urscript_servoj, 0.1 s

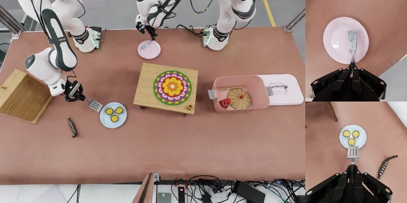R joints 58 7 -51 -139 40 148 -90, 513 -435 142, 13 27 -95, 90 -43 0, 20. L joints -61 25 -31 -126 16 135 -51, -26 19 66, -3 17 -99, -80 -60 -8, 6. Camera 869 35 1046, -34 -2 -94, 0 100 -2
servoj([1.0114, 0.1205, -0.8892, -2.4333, 0.6920, 2.5898, -1.5683]) # right
rq_move(197) # right
servoj([-1.0602, 0.4302, -0.5493, -2.1929, 0.2762, 2.3561, -0.8872]) # left
rq_move(237) # left

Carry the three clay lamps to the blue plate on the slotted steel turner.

rq_move(255) # right
servoj([-1.0956, 0.4548, -0.5136, -2.1929, 0.3422, 2.3752, -0.9259]) # left
rq_move(254) # left
